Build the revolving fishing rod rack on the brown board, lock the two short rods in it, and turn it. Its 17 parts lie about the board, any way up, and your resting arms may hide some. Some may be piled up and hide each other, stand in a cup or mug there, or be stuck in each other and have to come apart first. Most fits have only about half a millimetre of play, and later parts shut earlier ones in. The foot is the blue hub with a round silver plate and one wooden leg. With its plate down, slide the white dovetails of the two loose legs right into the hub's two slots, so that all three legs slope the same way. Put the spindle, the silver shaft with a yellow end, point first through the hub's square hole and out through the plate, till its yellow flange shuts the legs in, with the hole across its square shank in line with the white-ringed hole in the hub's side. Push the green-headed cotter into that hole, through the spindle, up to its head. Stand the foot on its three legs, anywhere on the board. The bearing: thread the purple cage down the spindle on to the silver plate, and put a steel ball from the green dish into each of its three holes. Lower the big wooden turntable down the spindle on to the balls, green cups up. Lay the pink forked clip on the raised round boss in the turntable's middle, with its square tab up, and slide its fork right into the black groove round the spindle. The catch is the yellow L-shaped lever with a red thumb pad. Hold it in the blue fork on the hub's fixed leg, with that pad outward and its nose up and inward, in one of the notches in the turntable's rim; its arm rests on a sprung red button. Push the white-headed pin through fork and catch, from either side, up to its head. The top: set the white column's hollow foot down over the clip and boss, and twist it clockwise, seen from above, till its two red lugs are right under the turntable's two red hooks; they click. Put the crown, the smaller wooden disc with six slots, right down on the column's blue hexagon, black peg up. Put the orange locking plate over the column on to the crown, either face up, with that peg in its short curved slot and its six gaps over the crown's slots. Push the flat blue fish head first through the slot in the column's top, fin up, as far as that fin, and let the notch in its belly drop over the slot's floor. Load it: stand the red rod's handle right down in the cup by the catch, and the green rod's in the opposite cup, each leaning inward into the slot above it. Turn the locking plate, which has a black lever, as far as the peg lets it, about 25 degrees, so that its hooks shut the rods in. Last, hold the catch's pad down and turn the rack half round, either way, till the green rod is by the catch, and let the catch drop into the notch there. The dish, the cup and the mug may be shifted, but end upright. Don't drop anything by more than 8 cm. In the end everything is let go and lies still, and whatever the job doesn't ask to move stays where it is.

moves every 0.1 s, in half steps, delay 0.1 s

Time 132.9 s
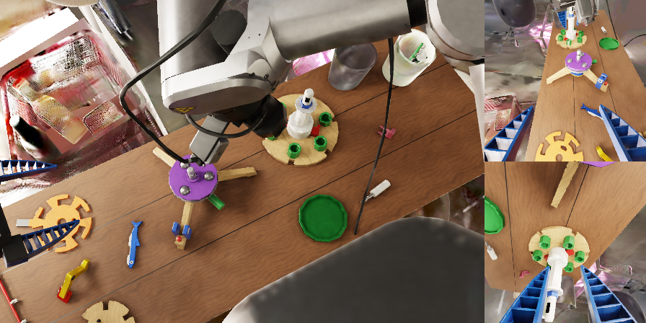C569 R517657330533592522433507574042e549564307 L438645292575551542549499413091e406585205

R564542524519526490500
R534528512509512495500
R512512503
hold
hold
